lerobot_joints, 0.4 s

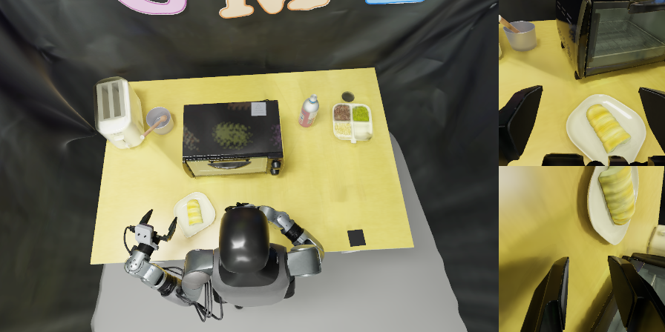R joints -26 -17 38 -16 -61 -22 53, 190 74 54, 19 75 -64, 30 57 76, 32. L joints 12 17 79 -41 -23 50 -82, 155 285 183, 91 -33 -25, -33 -94 5, 82. Camera -22 -5 1149, 34 0 -94, -2 -100 -1
{"right_j1.pos": -25.7, "right_j2.pos": -17.3, "right_j3.pos": 38.5, "right_j4.pos": -16.4, "right_j5.pos": -61.2, "right_j6.pos": -21.8, "right_j7.pos": 53.3, "right_grip.pos": 39, "left_j1.pos": 11.6, "left_j2.pos": 17.2, "left_j3.pos": 78.8, "left_j4.pos": -41.0, "left_j5.pos": -23.4, "left_j6.pos": 50.3, "left_j7.pos": -81.9, "left_grip.pos": 100}

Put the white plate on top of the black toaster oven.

{"right_j1.pos": -31.0, "right_j2.pos": -14.0, "right_j3.pos": 43.0, "right_j4.pos": -12.1, "right_j5.pos": -64.8, "right_j6.pos": -24.1, "right_j7.pos": 53.3, "right_grip.pos": 32, "left_j1.pos": 11.6, "left_j2.pos": 17.2, "left_j3.pos": 78.8, "left_j4.pos": -41.0, "left_j5.pos": -23.4, "left_j6.pos": 50.3, "left_j7.pos": -81.9, "left_grip.pos": 100}
